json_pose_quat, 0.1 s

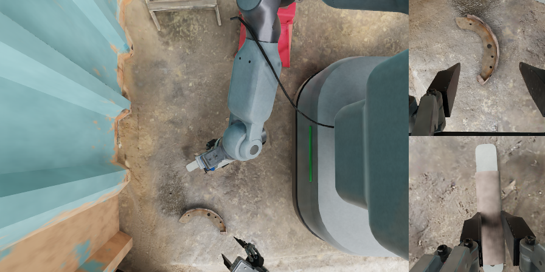R 327 18 50, 27 15 -95, 50 -87 0, 20. L 266 278 187, 47 -33 -82, -57 -82 0, 60. Camera 343 0 1074, 0 -6 -100, -100 -1 0
{"right": {"position": [0.327, 0.018, 0.050], "rotation": [0.039, -0.955, -0.253, -0.150], "gripper": 0.020}, "left": {"position": [0.266, 0.278, 0.187], "rotation": [0.090, 0.911, -0.285, 0.285], "gripper": 0.060}}

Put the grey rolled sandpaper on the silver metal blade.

{"right": {"position": [0.337, 0.023, 0.032], "rotation": [0.039, -0.955, -0.253, -0.151], "gripper": 0.013}}
